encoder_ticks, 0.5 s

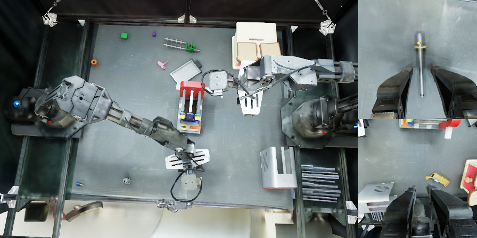R joints -1 -15 12 0 87 0, -1 -171 258, 1 9 -100, 100 -1 0, 16. L joints -16 36 -6 -17 46 73, -190 -38 14, -29 -19 -94, -20 97 -14, 27. Camera -277 1 1035, 26 2 -97, 4 -100 -1
2033,1881,2182,2053,3034,2053,16,1869,2460,1974,1852,2567,2877,27

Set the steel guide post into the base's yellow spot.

2035,1883,2177,2053,3035,2050,16,1868,2458,1970,1855,2571,2878,0
